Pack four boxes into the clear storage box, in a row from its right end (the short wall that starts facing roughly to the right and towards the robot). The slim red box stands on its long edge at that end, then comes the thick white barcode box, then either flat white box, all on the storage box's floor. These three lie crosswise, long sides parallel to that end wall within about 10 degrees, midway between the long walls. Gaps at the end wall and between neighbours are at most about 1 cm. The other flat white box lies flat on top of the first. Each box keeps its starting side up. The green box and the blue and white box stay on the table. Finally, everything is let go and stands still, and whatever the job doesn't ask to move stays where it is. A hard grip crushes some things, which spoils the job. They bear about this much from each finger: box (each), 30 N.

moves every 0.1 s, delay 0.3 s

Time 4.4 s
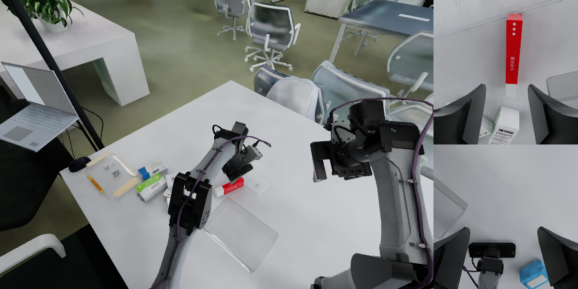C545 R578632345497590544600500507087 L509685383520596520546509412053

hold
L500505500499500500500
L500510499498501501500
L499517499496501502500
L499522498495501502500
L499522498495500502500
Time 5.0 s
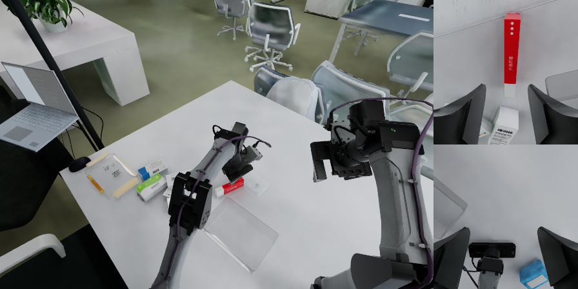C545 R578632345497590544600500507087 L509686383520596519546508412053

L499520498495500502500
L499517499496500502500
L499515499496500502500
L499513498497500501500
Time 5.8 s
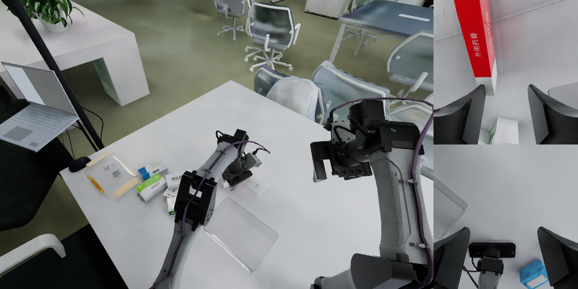C545 R578632345497590544600500507087 L509696383516598511545502411053

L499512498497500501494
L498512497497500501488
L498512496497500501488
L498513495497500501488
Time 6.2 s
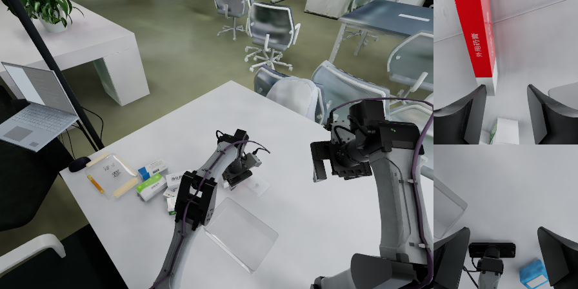C545 R578632345497590544600500507087 L509696383516598511545502411049

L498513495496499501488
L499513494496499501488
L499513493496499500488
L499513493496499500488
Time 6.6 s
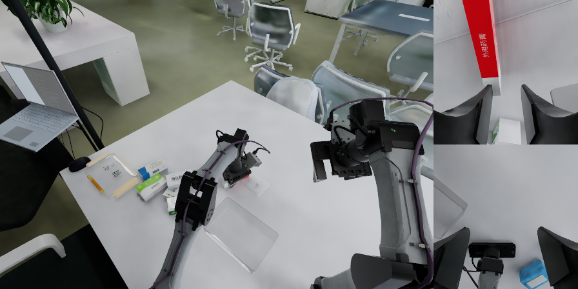C545 R578632345497590544600500507087 L509696384516598512544504410033

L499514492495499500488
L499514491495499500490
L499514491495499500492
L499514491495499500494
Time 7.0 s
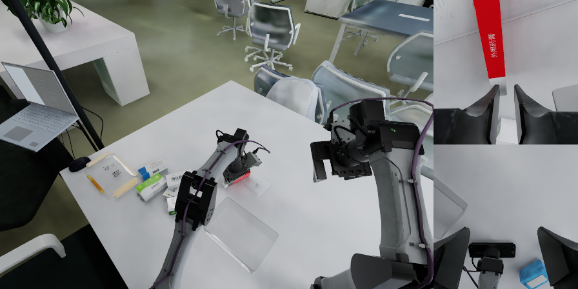C545 R578632345497590544600500507087 L509696384516598513544505410016

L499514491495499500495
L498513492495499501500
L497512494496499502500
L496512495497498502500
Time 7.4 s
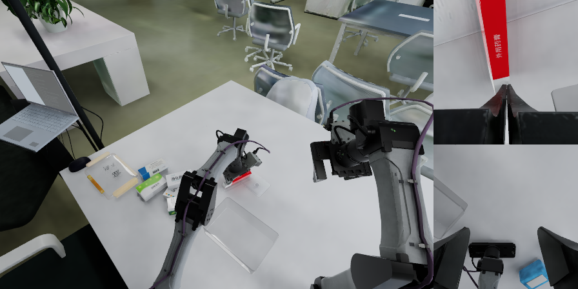C545 R578632345497590544600500507087 L509696384517598512544504410000

L496505495497498502504
L495498496498498502500
L496481496500498501500
L497461496502498500500
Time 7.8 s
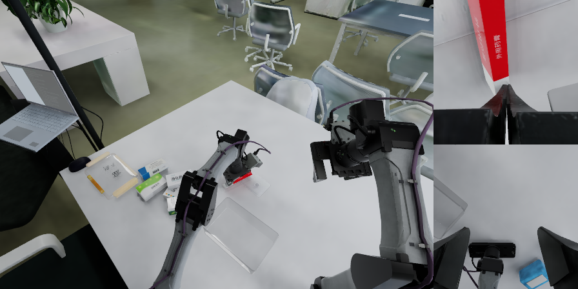C545 R578632345497590544600500507087 L510697382518598510544501410000

L500439494506497498500
L502424492508496497500
L504420480508494497500
L504427483509495497500
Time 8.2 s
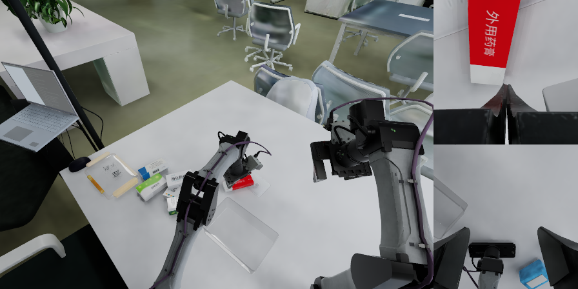C545 R578632345497590544600500507087 L510696380516598506543499410000

L506424476510494496500
L507437469508492497500
L506449460504491498500
L506459462504491499500
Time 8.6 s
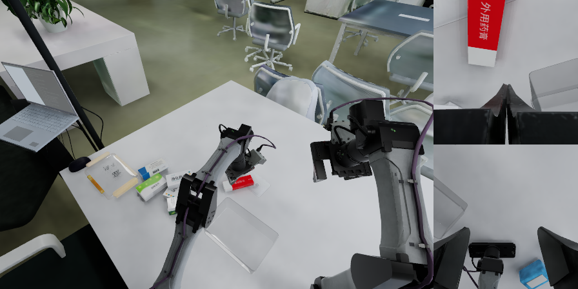C545 R578632345497590544600500507087 L512684376518598509546500411000

L507465463504490499500
L508469463504489499500
L508470467505488498500
L510470468507488497500
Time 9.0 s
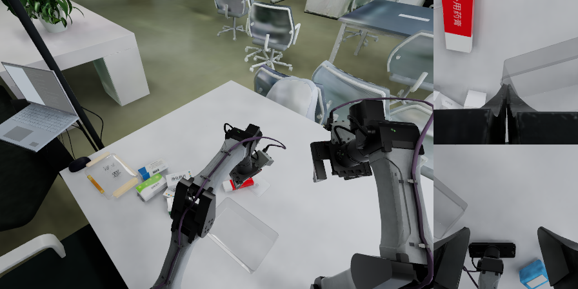C545 R578632345497590544600500507087 L516676364518598507550497413000

L511470468508488497500
L511471471508488497500
L513472472509488496500
L513474471508487496500
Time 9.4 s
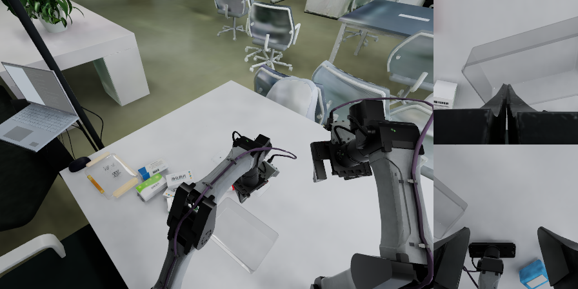C545 R578632345497590544600500507087 L519676349515599501556493417000

L511475472508487496500
L513476472508487495500
L513479471508487494500
L512481473508488494500
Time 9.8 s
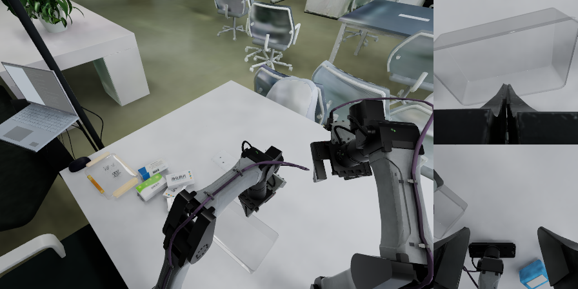C545 R578632345497590544600500507087 L524675336513599499562491422000

L511484479508489494500
L511486487509489494500
L509488492509490494500
L507488496509492494500
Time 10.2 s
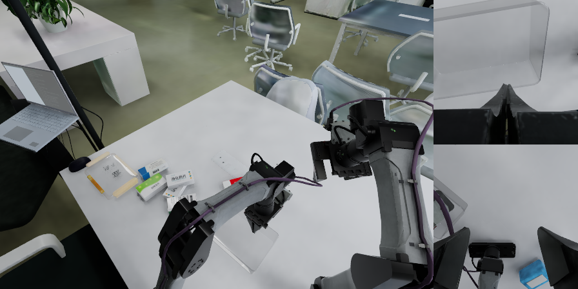C545 R578632345497590544600500507087 L527675323512599498567490427000

L507485499510493493500
L506483502510494493500
L505482503510495493500
L505483504510495493500
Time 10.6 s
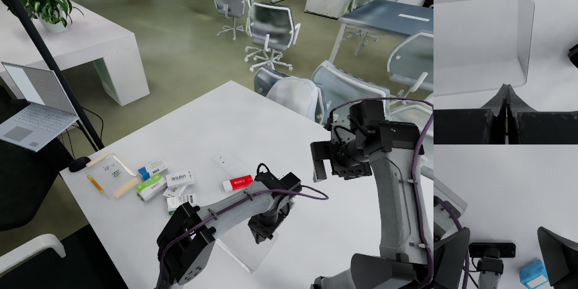C545 R578632345497590544600500507087 L529679316511599497571490431000

L504484504510496493500
L504485504510496493500
L504484505510496493500
L504481507510496493500
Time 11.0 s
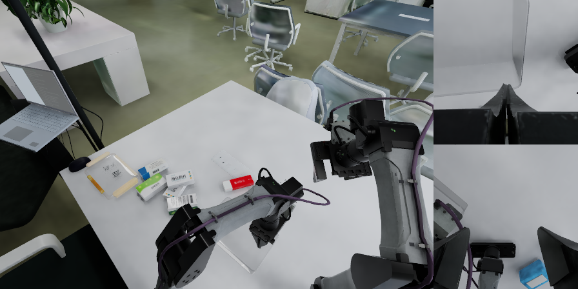C545 R578632345497590544600500507087 L530680314512599498573490433000

L504479509510497493500
L503478510510497493500
L503478510510498494500
L502478510510498494500
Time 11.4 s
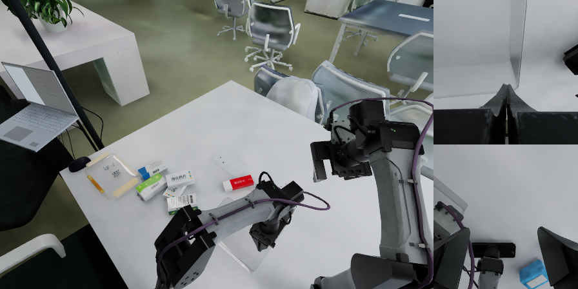C545 R578632345497590544600500507087 L530682312512599498574490434000

L502480508509498494500
L502485506506499496500
L501493503504499498500
hold
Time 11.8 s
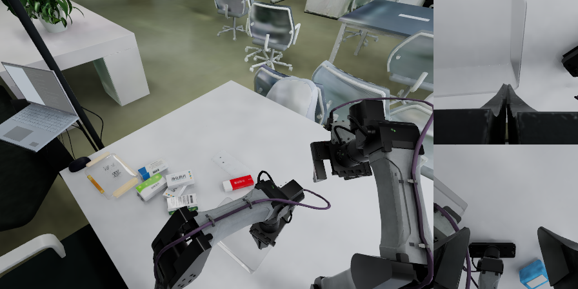C545 R578632345497590544600500507087 L531679314515599502575491434000

hold
hold
hold
hold
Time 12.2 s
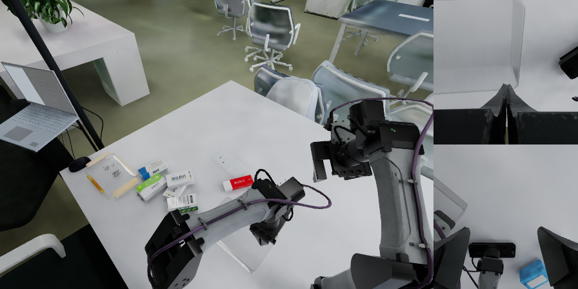C545 R578632345497590544600500507087 L531676315518598508575492434000

L497503510500503500514
L494504520502505500507
L491507532503508500511
L489509542504510500505
L491510540504511500505
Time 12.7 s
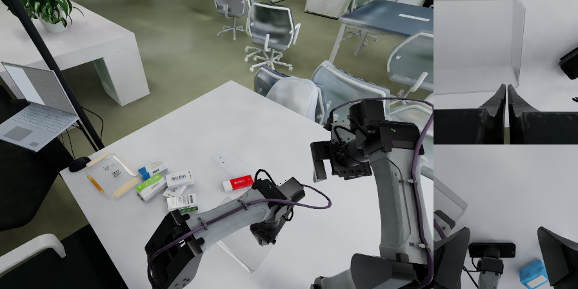C545 R578632345497590544600500507087 L531676315518598508575492434006

L493513542504513500509
L495513544505515499509
L496511544505514498506
L497510546505514498510
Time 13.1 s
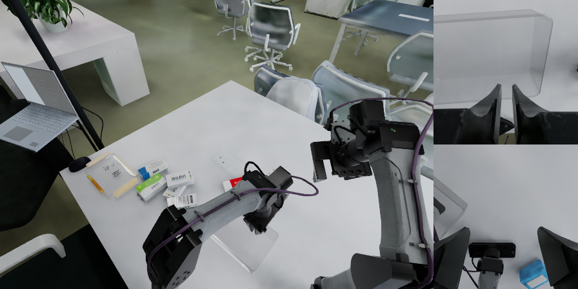C545 R578632345497590544600500507087 L527677326519598511571495430015

L498509547505515497510
L499509544504515497506
L498510545504515497510
L498511546504515496509
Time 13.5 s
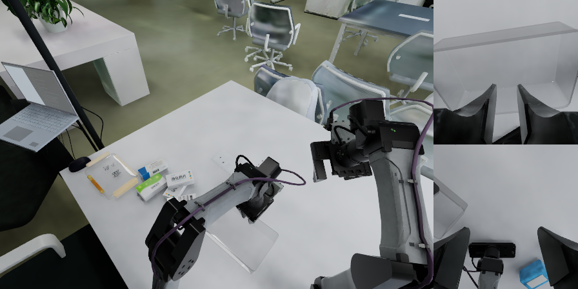C545 R578632345497590544600500507087 L523680338519597515564499423028

L499511543503515496506
L498512544503515495510
L498512546503515495510
L499511543503515495506
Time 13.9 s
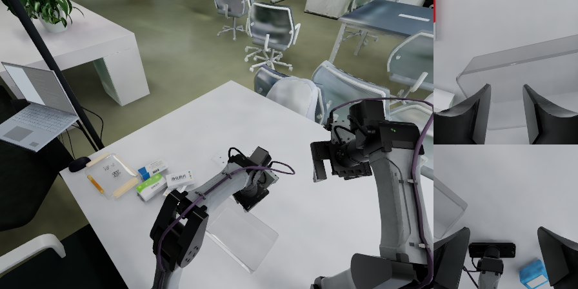C545 R578632345497590544600500507087 L519682351521596518557503418040

L499512544504515495510
L498512544503515494509
L499512542503514494505
L499512539503513494509
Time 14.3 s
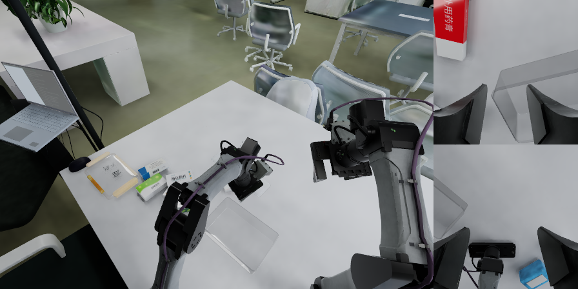C545 R578632345497590544600500507087 L516684364525595520549505413051

L500512532502513495508
L503511527501512495505
L503510524501510495500
L502511519499509496500
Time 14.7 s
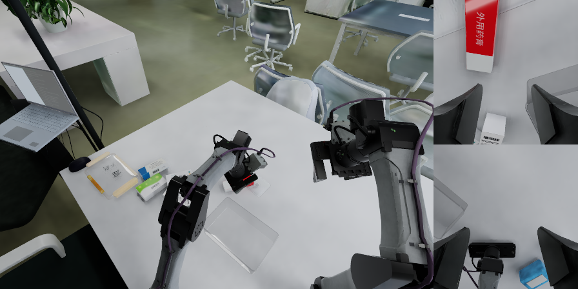C545 R578632345497590544600500507087 L513686375529593521541508409064

L502511515499507496500
L502512512498507496500
L501513509497506497500
L501512511497506497500
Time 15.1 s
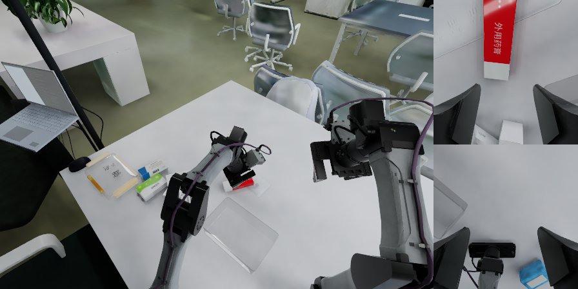C545 R578632345497590544600500507087 L513686382532592523535511407066

L501512511497506497500
L500513507496505497500
L500513502495504497500
L501513499495504498500
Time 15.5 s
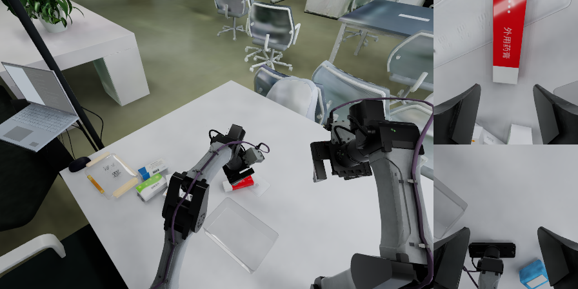C545 R578632345497590544600500507087 L513686386534591524532512406066

L502512498495504498500
L502513498495504498500
L502513498495503498500
L501511498495502498500
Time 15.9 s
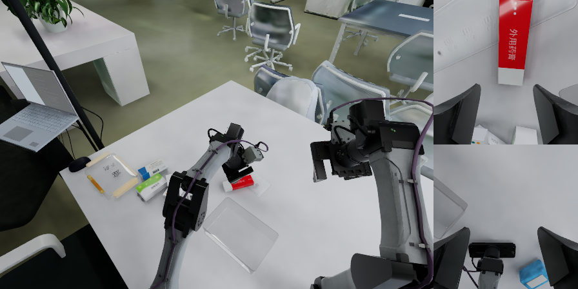C545 R578632345497590544600500507087 L513687387535591524531513406066

L500507498497501499500
hold
hold
hold
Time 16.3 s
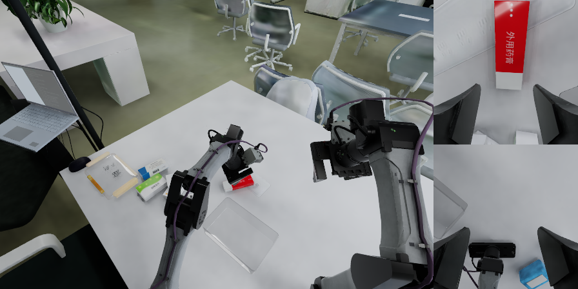C545 R578632345497590544600500507087 L513690387536591520530509405066

hold
hold
hold
hold
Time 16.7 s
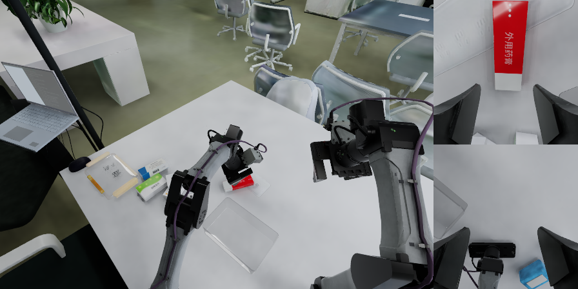C545 R578632345497590544600500507087 L513690387537591519529508405066

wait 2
L499504500499501501500
L499509500
L499517500497501502506
L498525500495501503506
L498524500495501503500
L498524499495501503500
L498520499496501502500
L498515500497501502500
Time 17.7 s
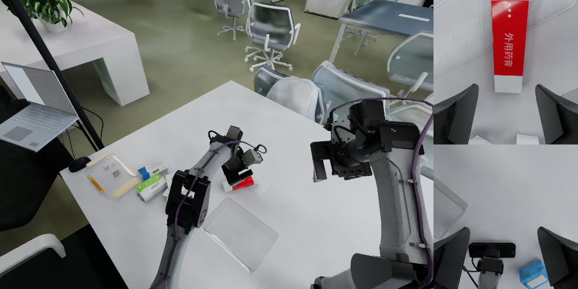C545 R578632345497590544600500507087 L513693387536591518528507404072

L498516500497501502500
L498516500497500502500
L498516499497500502500
L498516499497500502500
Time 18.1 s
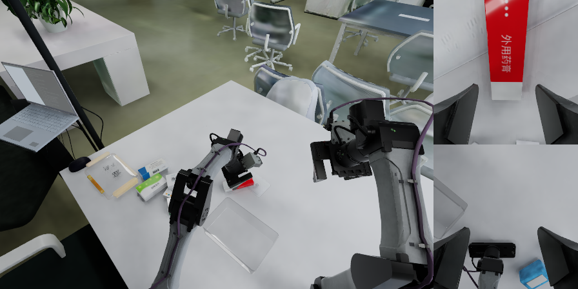C545 R578632345497590544600500507087 L513698387535593514528505404072

L498516499497500502500
L498515500497500502500
L498513500
L498512499
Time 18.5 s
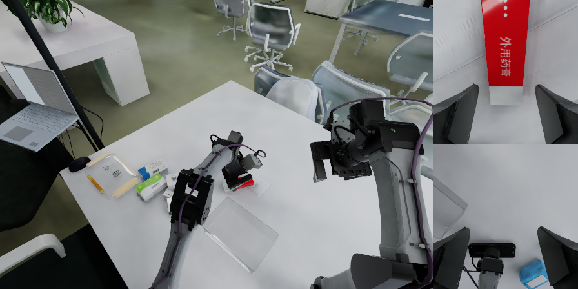C545 R578632345497590544600500507087 L513700387534593513527503404072

L497510498498500501494
L497509498498500501494
L497509498498500501488
L497509498498500501488
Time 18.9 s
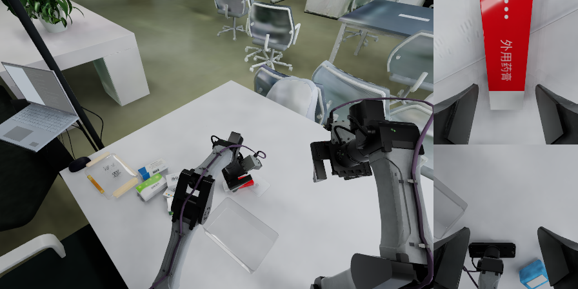C545 R578632345497590544600500507087 L513702387534593512527502404071

L497509498498500501488
L497509498498500501488
L497509498498500501488
L498508498498500501488
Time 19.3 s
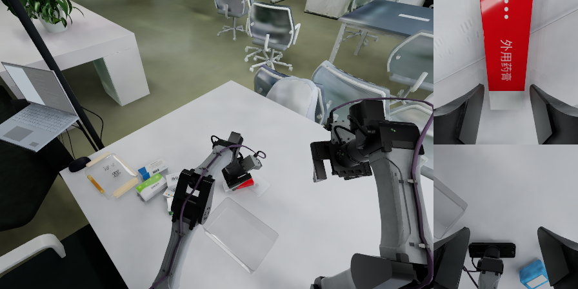C545 R578632345497590544600500507087 L513702387534593512527502404056

L498505499499500501488
L499503499499500501488
L499503499499500501488
L499503499499500501494
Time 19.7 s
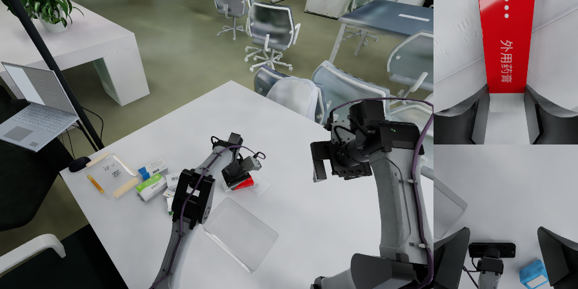C545 R578632345497590544600500507087 L513704387533594511527502404040

L499502499499500501494
L499502499499500501494
L499503499499500501504
L499503499
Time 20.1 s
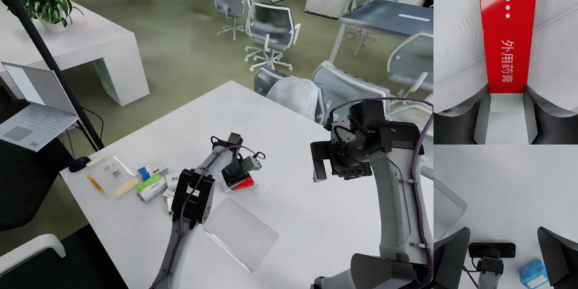C545 R578632345497590544600500507087 L513704387533594511527502404039

L499502499
L499502499
L499502499
L499502499
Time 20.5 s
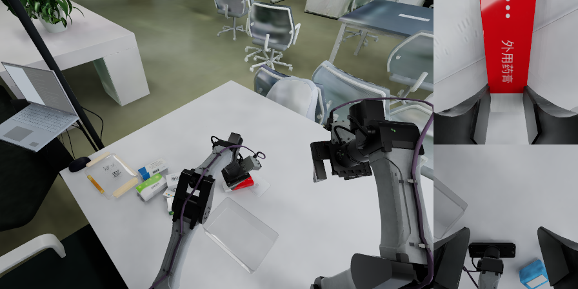C545 R578632345497590544600500507087 L513704387533594511527501404039

L499502499
L499502499
L499502499
L499502499
L499502499
L499502499
L499502499
L499502499500500500514
L499502499500500500512
L499501499500500500509
L500500500500500500500
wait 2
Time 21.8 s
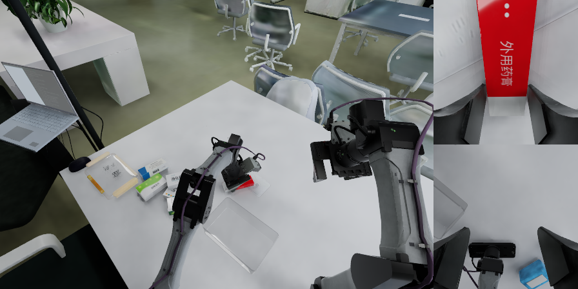C545 R578632345497590544600500507087 L512706387533594509527500404051

hold
L500499500500500500494
L500499500500500500494
L500499501500500500488
L500499501500500500488
L500499501500500500488
L500499500501500500488
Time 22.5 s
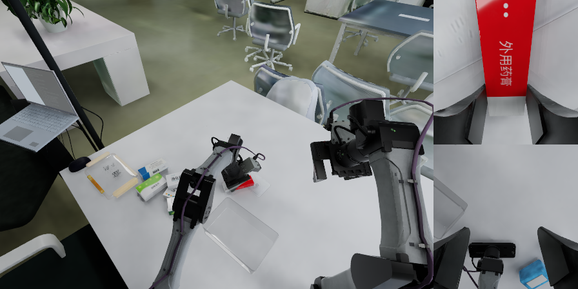C545 R578632345497590544600500507087 L512706387533594509527500404044

L500499501501500500494
L500493500500500500494
L500487499500499500494
R494504497497502502500 L500474496499498499504
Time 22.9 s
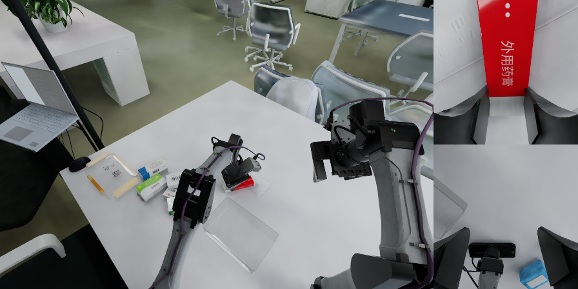C545 R578632345497590544600500507087 L512706387533594509527500404039

R488508494494503505500 L500462492
R481514491491506508494 L500451486498496498500
R474519487487507512494 L501442483498494496500
R474521485486507512495 L503438484499493495500
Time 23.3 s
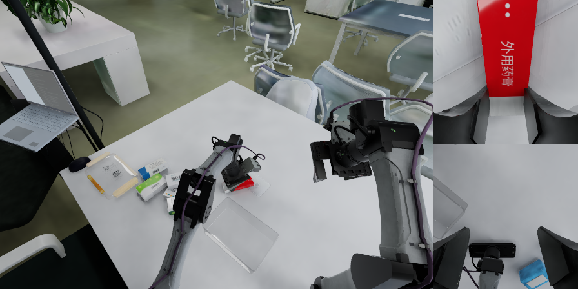C545 R578632345497590544600500506087 L512705385532595506527497404039

R473519484486508514494 L505429482501492493500
R471519484486509515494 L506419479502491491500
R477514486488506512500 L508425485504493491500
R477513486489506512500 L509428482503493490500
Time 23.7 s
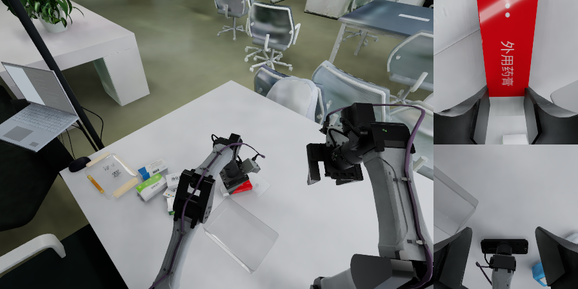C545 R573636344493592539600508500080 L510702379528596498530489405039

R475511485489507513495 L509433477501492490500
R471514483487508515495 L508430471499491489500
R470511483488508516500 L508425469499491489500
R469509482489509517500 L508425464497490489500
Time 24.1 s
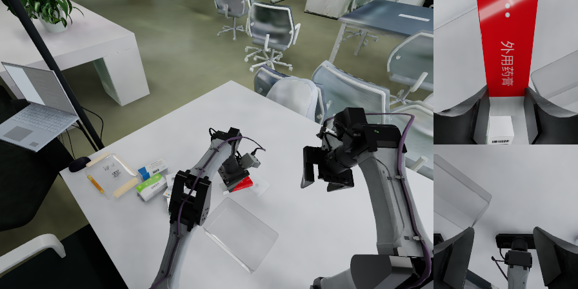C545 R568640342486594532598517492075 L509691375529596497536487408039

R469506482490510518500 L507428460496489489500
R470502483492510517500 L507433462496489489500
R468499485493511518494 L507437457493488489500
R466498485494512519494 L506442451490487489500
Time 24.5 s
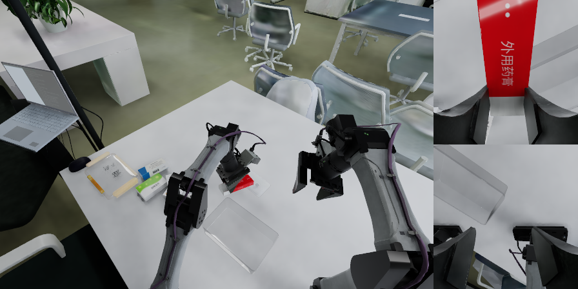C545 R561645339477594524594528482072 L508681368532595494543480412039

R470497487495510517494 L506452455490489490500
R469495487495511518493 L505459452488488490500
R466494487495513521494 L505463450486486490500
R462495485494515523493 L504465446483484489500
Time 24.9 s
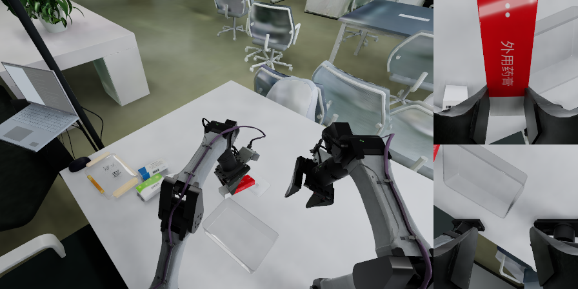C545 R554646335466592520587539469066 L508671358536593488551470419039

R460493485494516524500 L505465447483483488500
R458492489496516525494 L505465449484482486500
R459493492496516524500 L506466453485482486500
R468493495497513520500 L507467466491485487500
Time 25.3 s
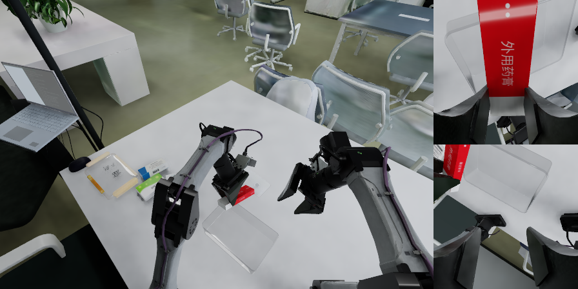C545 R546647331455587522575550457057 L507669345539589476559455433039

R471495500498510516500 L509468475495487487500
R474497503499508514500 L510471479497489487500
R475500502499507512500 L509473481498490487500
R478499502499506511500 L509473484500491488500
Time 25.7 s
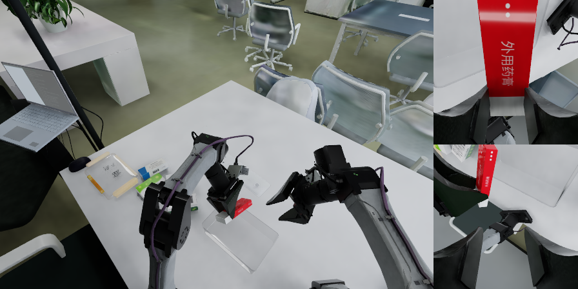C545 R537648328444579527559560446053 L505667332547581465566442452039

R481497502500505510500 L509473488501492488500
R486496501501503508500 L509474492503493489500
R488497501501502506500 L509475493504494490500
R489498501501501505500 L508475492504494490500
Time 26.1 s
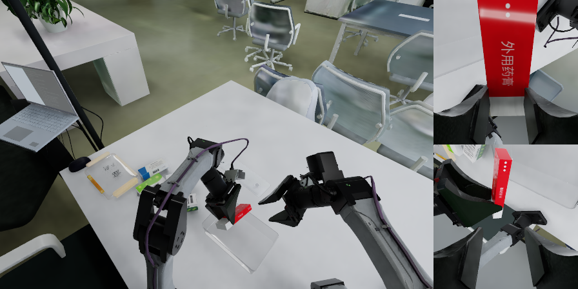C545 R531650329440574530550564441053 L505667327552577462567436462039

R488500500500501505500 L508475491504494490500
R489502500500501504500 L507475491504494490500
R491501499500501504500 L507475493505495490500
R494499499501501503500 L507476496506495491500
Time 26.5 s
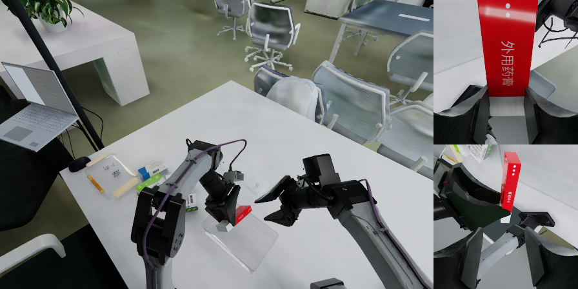C545 R528650330438572532546566440053 L506666325554575461567434466039

R496498499 L507476497506496491500
R497497499 L507477497506496491500
R497498498 L507476497506496491500
R497499498 L507477497506497492500
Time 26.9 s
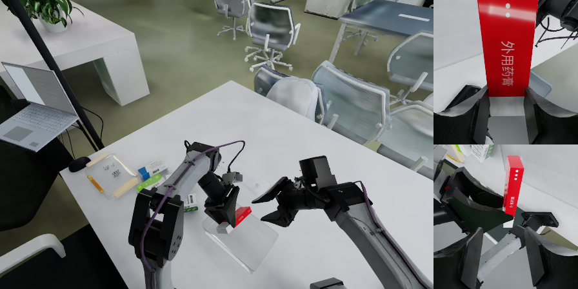C545 R527651330437571532544566439053 L506666324556574461567433469039

R498499498 L506478497506497493500
L505483498505498495500
L503490498503499497500
L502497499
